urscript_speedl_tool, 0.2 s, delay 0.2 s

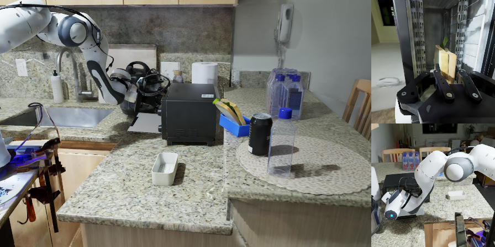R -59 391 1419, 97 20 -10, -20 98 2, 29. Camera 512, 0 33 94, 100 0 0

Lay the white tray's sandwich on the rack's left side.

speedl(in_tool([-0.001, 0.003, 0.030, 0.00, -0.01, 0.01]), a=5)
rq_move(255)
